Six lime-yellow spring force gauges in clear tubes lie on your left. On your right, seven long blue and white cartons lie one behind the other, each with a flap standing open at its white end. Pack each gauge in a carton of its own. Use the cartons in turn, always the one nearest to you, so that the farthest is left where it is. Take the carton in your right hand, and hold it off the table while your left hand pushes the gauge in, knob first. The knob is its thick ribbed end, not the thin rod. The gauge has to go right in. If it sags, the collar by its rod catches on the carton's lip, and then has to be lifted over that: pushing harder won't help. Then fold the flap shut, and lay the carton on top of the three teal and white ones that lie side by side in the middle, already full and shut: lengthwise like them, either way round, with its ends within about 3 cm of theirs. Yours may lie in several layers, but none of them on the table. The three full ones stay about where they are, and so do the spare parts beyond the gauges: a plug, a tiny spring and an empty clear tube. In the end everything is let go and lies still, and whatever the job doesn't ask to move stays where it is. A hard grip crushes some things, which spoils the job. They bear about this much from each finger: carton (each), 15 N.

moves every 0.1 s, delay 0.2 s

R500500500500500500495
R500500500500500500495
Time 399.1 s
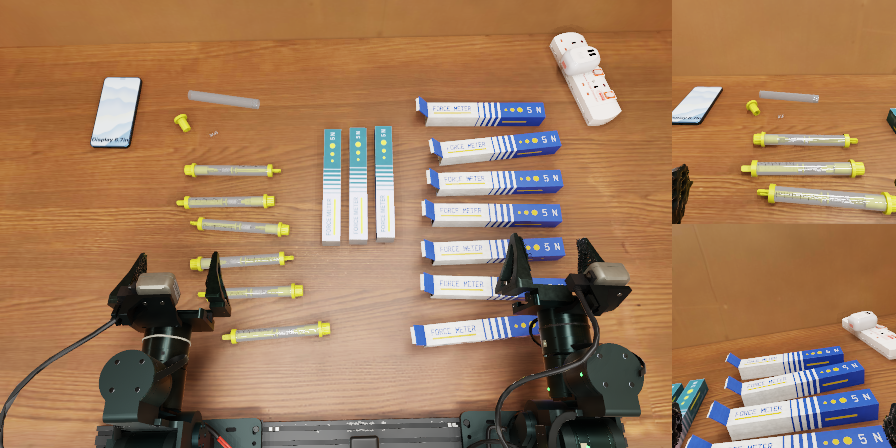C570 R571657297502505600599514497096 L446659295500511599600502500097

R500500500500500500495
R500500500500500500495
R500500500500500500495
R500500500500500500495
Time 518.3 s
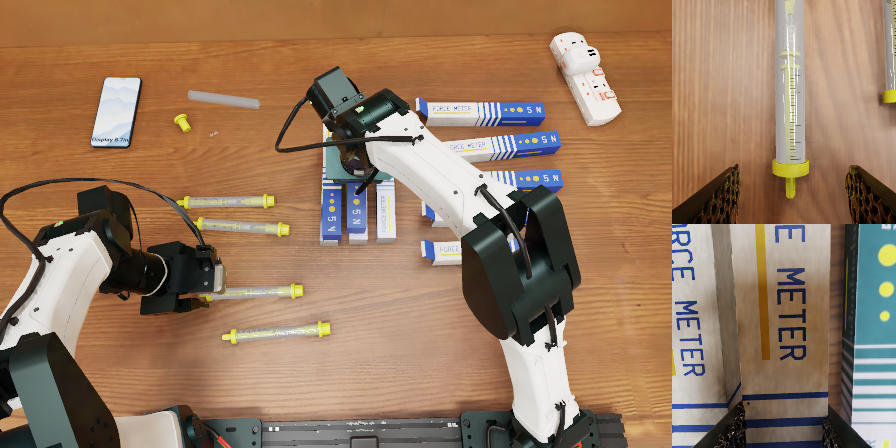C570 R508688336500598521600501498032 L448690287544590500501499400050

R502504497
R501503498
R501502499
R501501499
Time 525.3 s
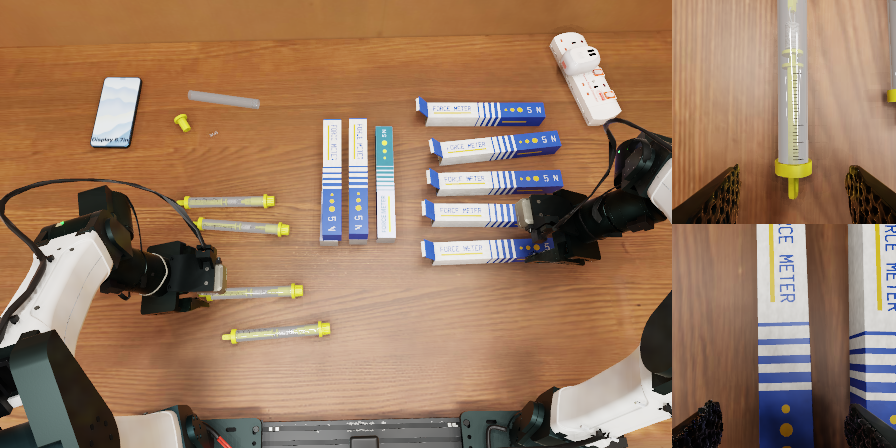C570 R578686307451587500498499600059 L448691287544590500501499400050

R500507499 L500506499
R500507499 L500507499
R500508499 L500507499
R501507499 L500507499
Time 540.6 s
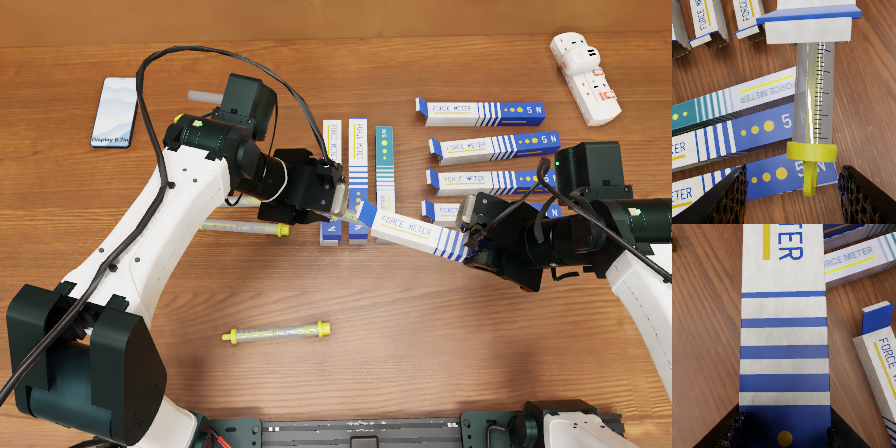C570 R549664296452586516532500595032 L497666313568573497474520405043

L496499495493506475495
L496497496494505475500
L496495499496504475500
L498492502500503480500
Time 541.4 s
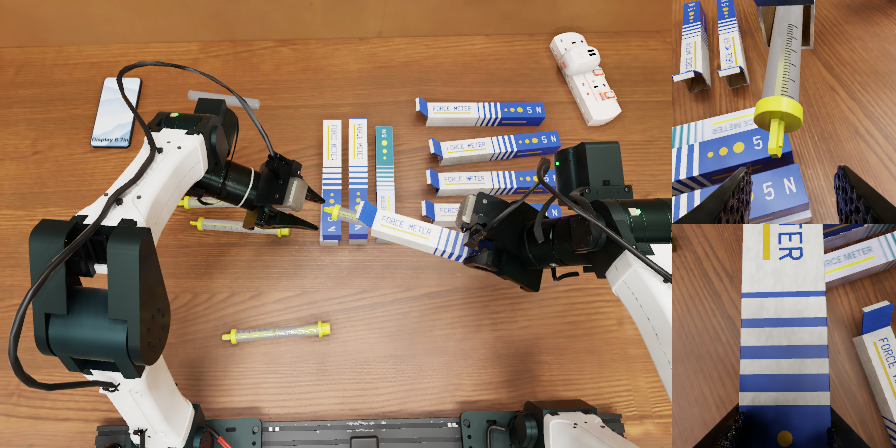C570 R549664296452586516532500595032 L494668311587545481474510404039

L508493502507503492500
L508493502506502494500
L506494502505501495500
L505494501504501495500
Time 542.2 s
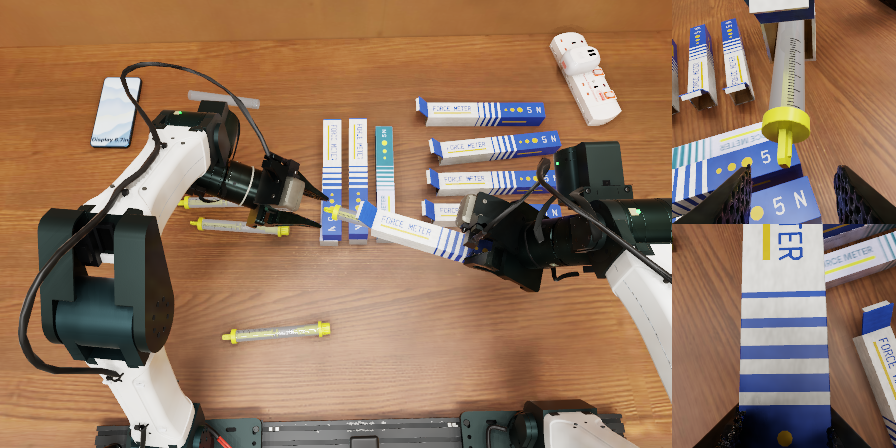C570 R549664296452586516532500595032 L495668312589540481472516405039

L502497500
L501498500
hold
hold
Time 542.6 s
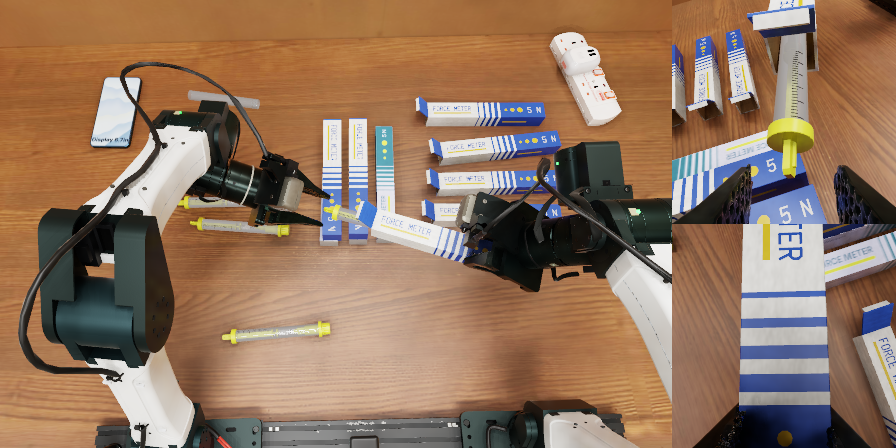C570 R549664296452586516532500595032 L495667312591538481472519406039

hold
hold
hold
hold
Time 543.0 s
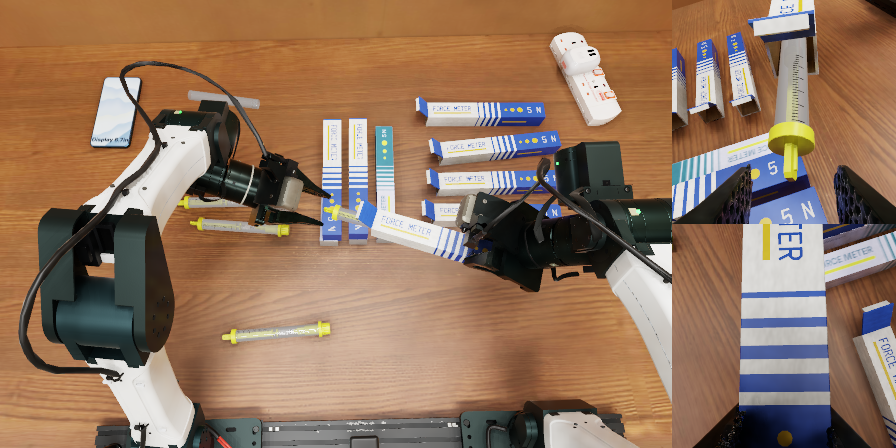C570 R549664296452586516532500595032 L495667312591537481472519406039

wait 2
L502501501502500501483
L503502502503501500483
L503501501503501500484
L502501500502501500492
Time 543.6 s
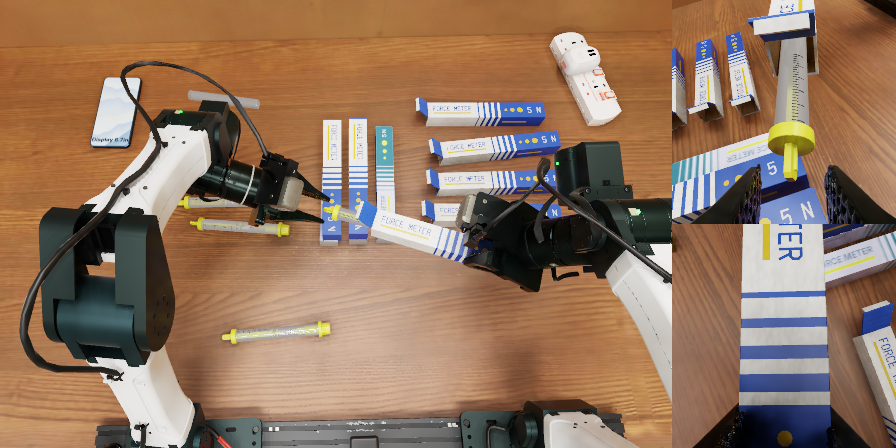C570 R549664296452586516532500595032 L496667312591537481472520406023

L502501500502500500489
L501501501502500500492
L501501500
L501500499
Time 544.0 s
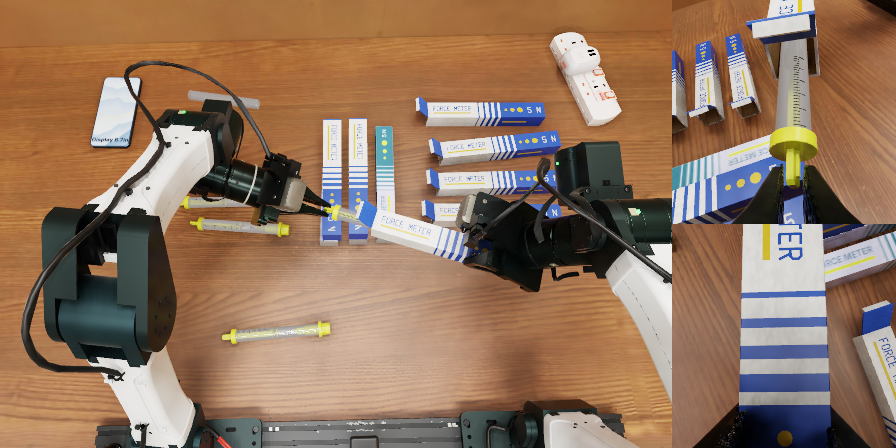C570 R549664296452586516532500595032 L497667312591537481471521407008

L504500498501501500500
L506499496500502499500
L508498495
L506498497
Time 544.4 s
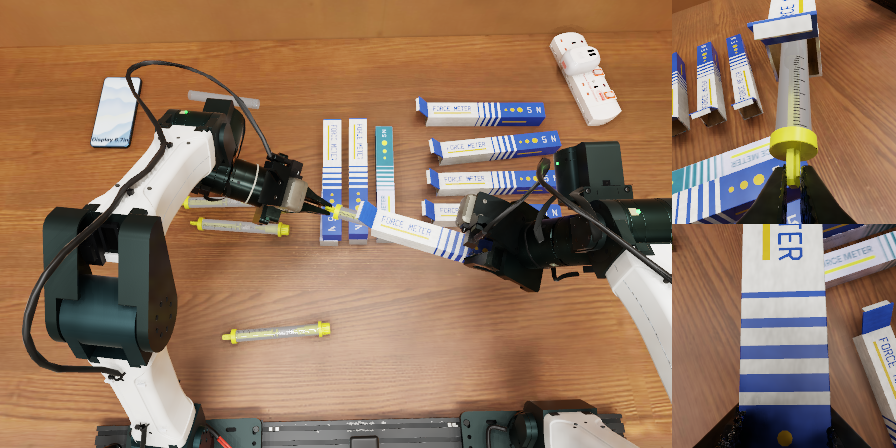C570 R549664296453586516532500595032 L498667312591537480470522407007

L506498497
L506497497498500498500
L507496495497501498500
L506497495497500498500
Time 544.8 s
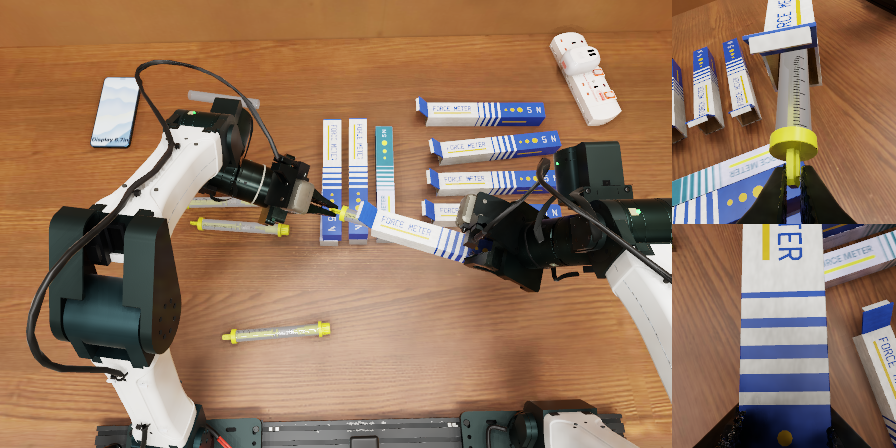C570 R549664296453587516532500595032 L500667311590537479469523408007

L506497496496500498500
L507496496495500499500
L508496496495500499500
L507497497496499499500
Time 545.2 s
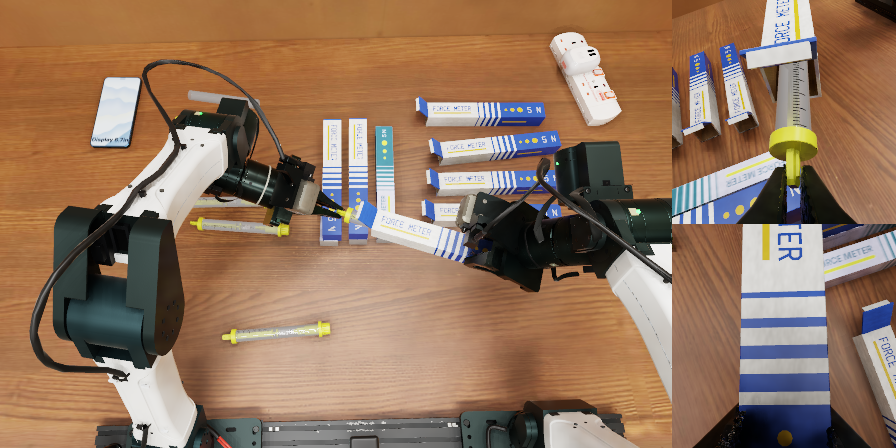C570 R549664295453587516532500595032 L501666310590536477468522408007

L507496497496499498500
L508496496495499498500
L508495495494499498500
L506496496494499499500
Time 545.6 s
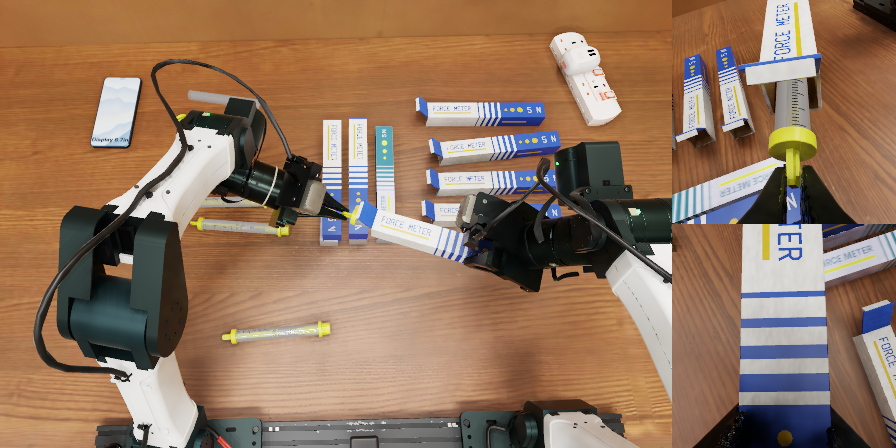C570 R549664295453587516532500595032 L504666310590535476468519407007

L506496496494499499500
L507496496495499499500
L509495496495500498500
L507495496495499498500
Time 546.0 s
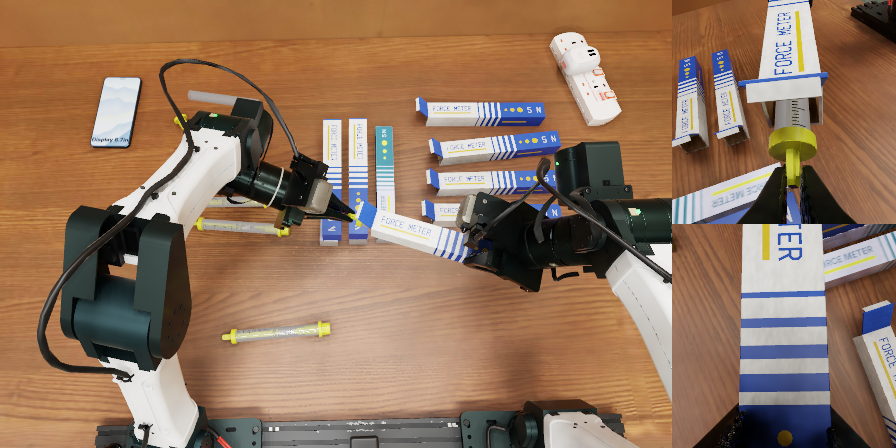C570 R549664295452586516532500595032 L506666309590535474467515407007

L507496497495499498500
L507496496494499499500
L508496495494499499500
L507496498496499498500
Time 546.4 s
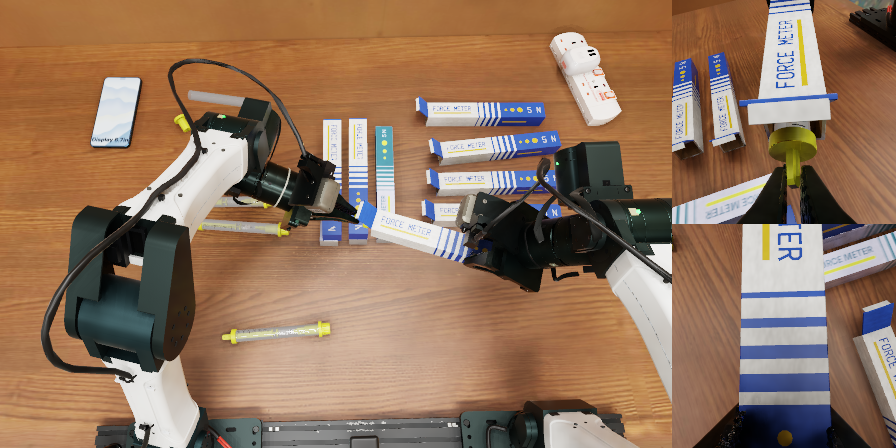C570 R549664295452586516532500595032 L508665308590534473467511406007

L506495499497499498500
L505495500498499497500
L506495500499499496500
L507495499497499497500
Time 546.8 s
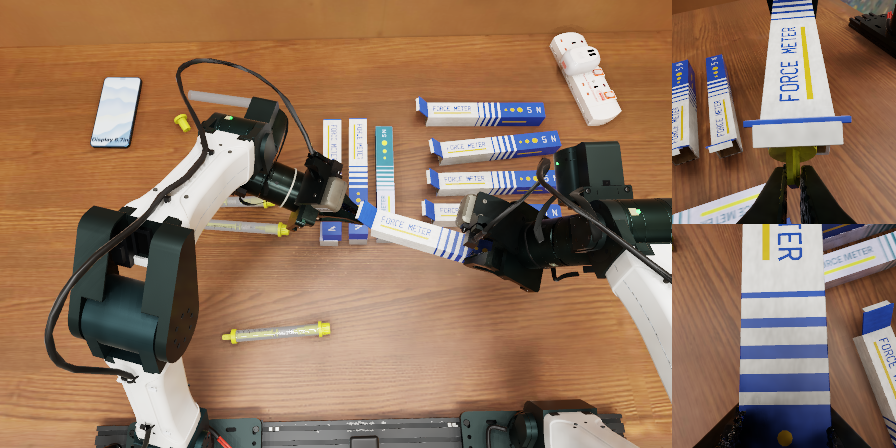C570 R549664295452586516533500594032 L510665308590534472467510406007

L507495495494499499500
L507496494492499499500
L507496494492499500500
L507496494492499500500
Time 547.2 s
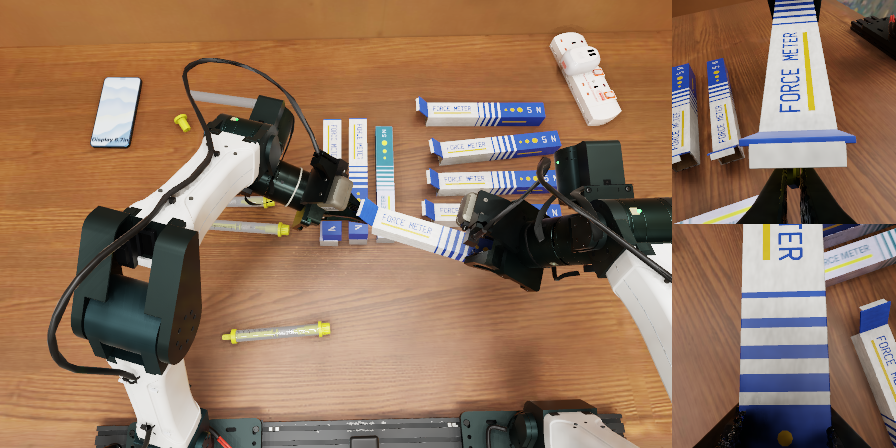C570 R549664296453587517533500594032 L512665308590533472467509406007

L507497494492499500500
L507497494493500500500
L507497493493500500500
L507497494493500500500
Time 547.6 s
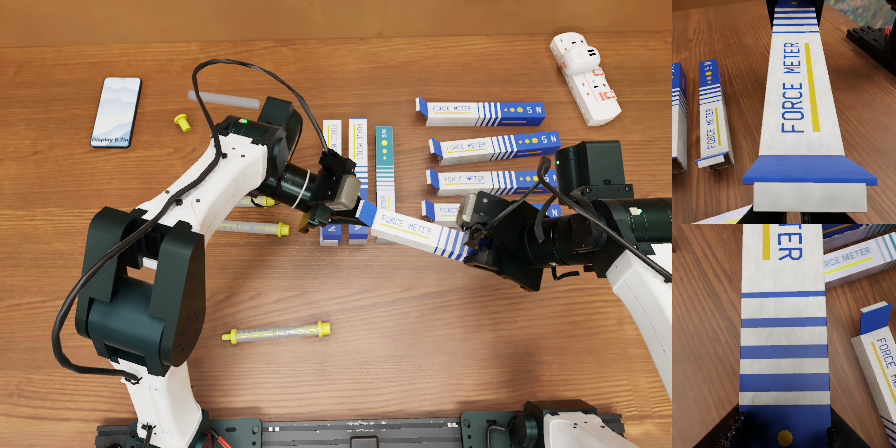C570 R549663296452586517532499595032 L515665306590532470467502406007

L505497496495499500507
L503497498496499500507
L501498498497499499505
L501498498
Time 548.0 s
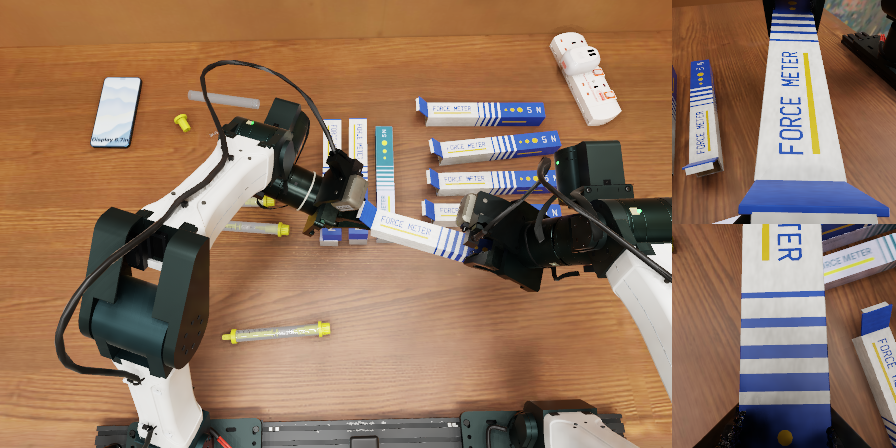C570 R549664296453586517533500595032 L516664305589532468467498406013

L501498498
L501498498
L501498498
L501498498
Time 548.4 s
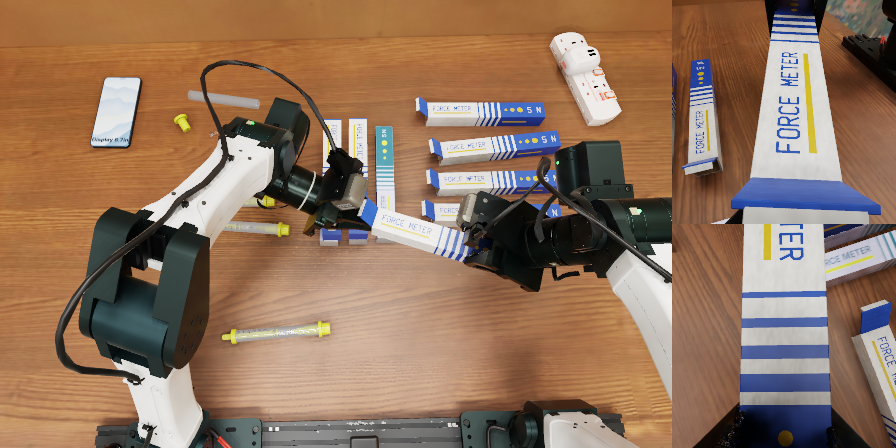C570 R549664296453587517533500594032 L516664305590531469468497405013

L500498498
L500498498
L500498498
L500500500
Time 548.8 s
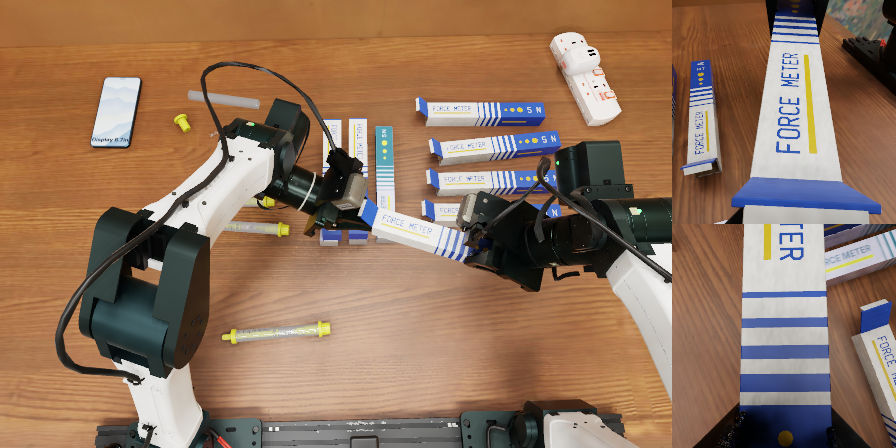C570 R549664296453587517533500595032 L516664305590530469468496405013

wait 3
L498500500504501499500
L496501501508503498500
L482503505514502498500
L468505511518501498500
L472505512516500499500
